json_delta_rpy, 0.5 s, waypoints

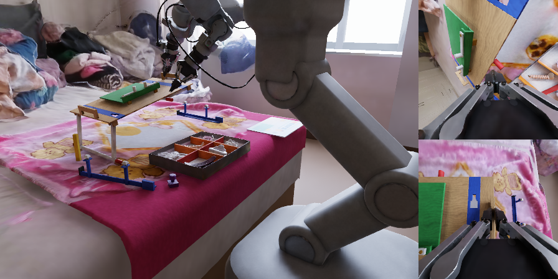R 629 -88 249, 50 -15 -85, 1 -98 18, 9. L 448 60 221, 50 38 -77, -59 -50 -63, 0. Camera -461 948 466, 59 -73 -33, -78 -63 0

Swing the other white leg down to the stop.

{"right": {"position": {"x": -0.1, "y": 0.1, "z": -0.1}, "rotation": {"roll": -0.1, "pitch": -0.1, "yaw": -0.2}, "grip": 0.00}, "left": {"position": {"x": 6.3, "y": -5.6, "z": -64.5}, "rotation": {"roll": -7.2, "pitch": 2.3, "yaw": -5.8}}}
